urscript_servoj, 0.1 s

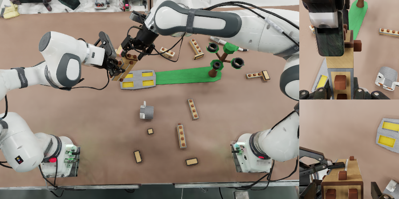R joints 25 20 27 -94 33 126 15, 371 105 334, -29 58 -76, 23 -73 -64, 86. L joints -51 -24 4 -153 -38 162 53, 344 156 289, 17 -54 -83, -92 -38 6, 31. Camera -94 18 1032, 35 1 -94, -1 -100 -1
servoj([0.4445, 0.3540, 0.4744, -1.6391, 0.5761, 2.1970, 0.2570]) # right
rq_move(1) # right
servoj([-0.8912, -0.4138, 0.0731, -2.6721, -0.6592, 2.8210, 0.9283]) # left
rq_move(162) # left

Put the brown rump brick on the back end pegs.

servoj([0.4111, 0.3012, 0.4648, -1.6455, 0.5879, 2.1410, 0.2443]) # right
rq_move(0) # right
rq_move(254) # left
